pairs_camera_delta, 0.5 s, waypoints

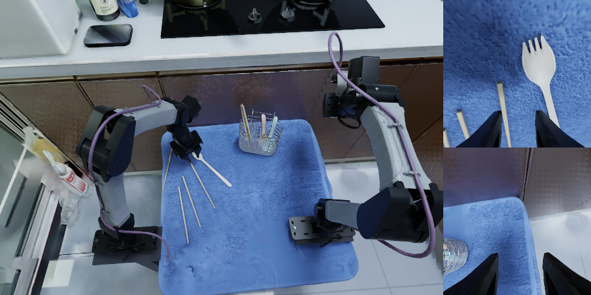R 340 -122 767, 7 -8 99, 100 7 -6, 35. L -105 36 912, 21 62 75, 88 -45 13, 26. Camera 840, -1 -53 -85

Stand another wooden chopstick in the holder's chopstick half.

R: position x=-2 y=+1 z=-6 rotation rx=-0.6 ry=-0.7 rz=-0.6 grip=+1 | L: position x=+0 y=+4 z=+1 rotation rx=-0.9 ry=-0.6 rz=+0.1 grip=-1
